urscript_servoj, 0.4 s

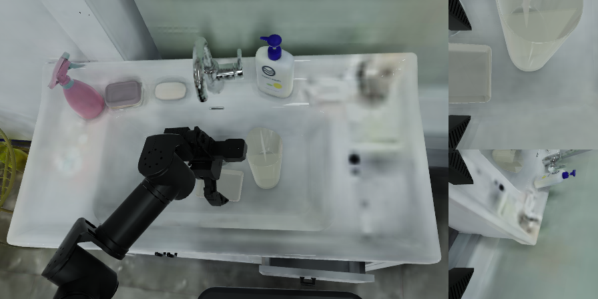R joints 25 -22 -75 -154 -1 73 96, 273 -439 225, 75 34 -57, 43 -90 2, 108. L joints -33 34 -46 -92 -29 34 -85, 420 137 -111, -8 -26 -96, -99 10 6, 108. Camera 153 5 866, 35 14 -93, 5 -99 -14
servoj([0.4276, -0.3780, -1.3151, -2.6835, -0.0161, 1.2721, 1.6774]) # right
rq_move(0) # right
servoj([-0.5739, 0.5973, -0.7997, -1.6113, -0.5022, 0.5851, -1.4880]) # left
rq_move(0) # left

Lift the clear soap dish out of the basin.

servoj([-0.5567, 0.5536, -0.8246, -1.5112, -0.5004, 0.5310, -1.4099]) # left
